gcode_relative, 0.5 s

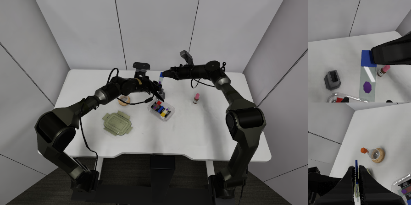R 423 -39 280, 27 86 -43, 41 -51 -76, 2. L 374 5 261, 56 -55 -62, -48 -83 29, 38. Camera -162 -14 910, 56 3 -83, 5 -100 0

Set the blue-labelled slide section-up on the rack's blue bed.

T1 G91 G1 X0.0 Y0.0 Z0.0 A0.0 B0.0 C0.0 S0.0
T2 G91 G1 X8.3 Y-6.0 Z-8.7 A0.0 B0.0 C0.0 S38.1
